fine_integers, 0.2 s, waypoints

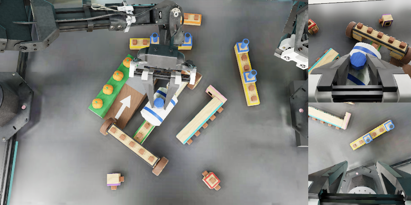R 87 -248 288, 7 19 -98, 92 -39 -1, 49. L -6 -4 141, -84 10 -53, 10 99 3, 24. Camera -167 -22 774, 25 5 -97, 3 -100 -4
8746,-24828,28810,-25066,-16635,-2546,4928,-593,-358,14131,-908,-21344,-885,2394

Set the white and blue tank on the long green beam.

8816,-24859,28804,-25102,-16670,-2570,4966,5,-471,14373,-874,-21437,-734,0
